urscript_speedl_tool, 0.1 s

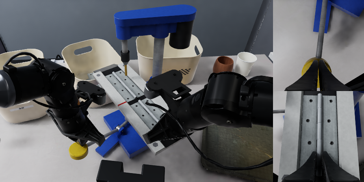R 64 406 322, -30 84 45, 84 1 54, 7. L -139 474 335, 7 99 11, 84 0 -55, 0. Camera 597, 0 68 74, 100 0 0

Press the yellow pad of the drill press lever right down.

speedl(in_tool([0.018, 0.001, 0.010, 0.00, -0.08, 0.00]), a=5) # right
rq_move(255) # right
speedl(in_tool([0.000, 0.000, 0.000, 0.00, 0.00, 0.00]), a=5) # left
rq_move(255) # left
